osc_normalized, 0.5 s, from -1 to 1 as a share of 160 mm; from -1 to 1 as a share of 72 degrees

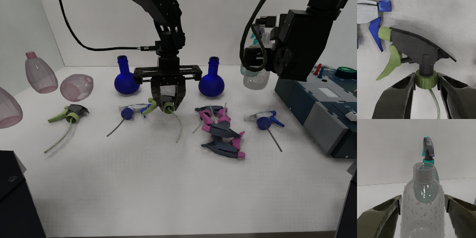R 430 -253 144, 98 -14 -11, -14 -99 1, 55. L 270 22 53, -1 0 -100, 13 -99 0, 26. Camera -116 -8 310, 80 1 -60, 1 -100 -1

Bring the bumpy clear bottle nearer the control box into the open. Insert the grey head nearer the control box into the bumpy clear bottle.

[0.000, -0.005, -0.001, 0.000, -0.002, -0.002, 0.57, -0.003, 0.008, 0.003, 0.000, 0.000, 0.000, 1.00]
